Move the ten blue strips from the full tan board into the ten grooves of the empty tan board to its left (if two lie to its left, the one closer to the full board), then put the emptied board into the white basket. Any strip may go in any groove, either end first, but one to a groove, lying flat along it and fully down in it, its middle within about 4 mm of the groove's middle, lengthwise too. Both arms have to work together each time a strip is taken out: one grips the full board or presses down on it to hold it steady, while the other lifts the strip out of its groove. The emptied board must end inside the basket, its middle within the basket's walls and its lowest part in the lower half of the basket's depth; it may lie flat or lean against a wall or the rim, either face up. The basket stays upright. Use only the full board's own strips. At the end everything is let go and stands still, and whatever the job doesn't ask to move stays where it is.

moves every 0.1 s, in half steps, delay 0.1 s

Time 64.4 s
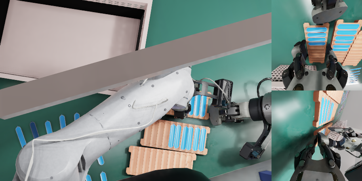C581 R548793280419558494442419496000e626700234 L535791288523597496487500401062e464699244

hold
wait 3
L500508500
L502516500
R500502500 L501516496
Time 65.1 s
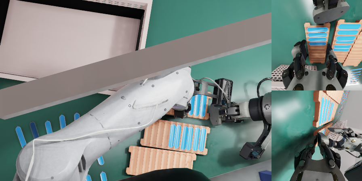C581 R548793280419558494442419496000e626700234 L535792289524597497487500401062e464699244

R500504500 L503510494
L501508496
L503508495
L501506496498500500488
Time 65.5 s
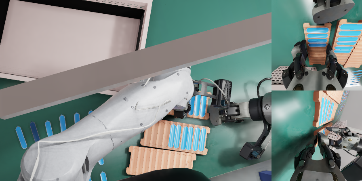C581 R548793280419558494442418496000e626700234 L535794288523597497487500401062e466699244

L501504496498500498488
L501506494498500498492
L501506492498500500495
L501506492498500500495
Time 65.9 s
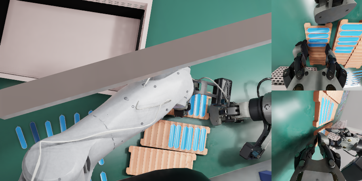C581 R548793280419558494442418496000e626700234 L535794289524597497487500401056e466699244

L501506492498500500495
L499492492498500500505
L497480492
L490476483
L484478470
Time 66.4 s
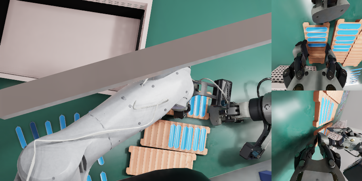C581 R548793280419558494442418496000e626700234 L534791287523597497487500401056e461700244

L473484451
L470486442500502500500
L475492451
R500502500 L482500458
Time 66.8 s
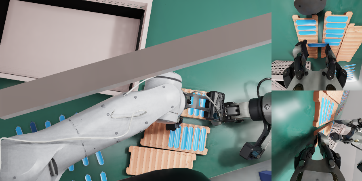C581 R548793280419558494442418496000e626700234 L529788279523597497487500401056e449702244

L480508460
R500500500 L481510462
L486508470498502502500
L489506477
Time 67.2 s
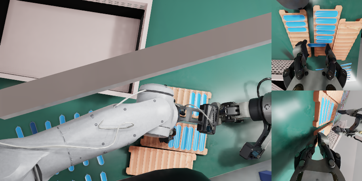C581 R548793280419558494442419496000e626700234 L525789272522597497486500401056e442703242

L494504485
L494504487
L494506487
L492508485
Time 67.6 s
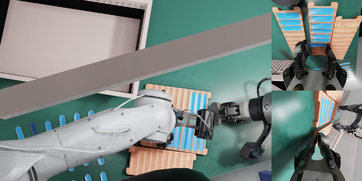C581 R548793280419558494442419496000e626700234 L523790270522597497486500401056e440704242

L492508485
L494506485
L496504488
L499504492
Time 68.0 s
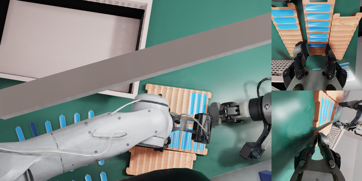C581 R548793280419558494442419496000e626700234 L522790267522597497486500401056e439705241

L499502496
L499502496
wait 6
L500508498
L500516498500502500500
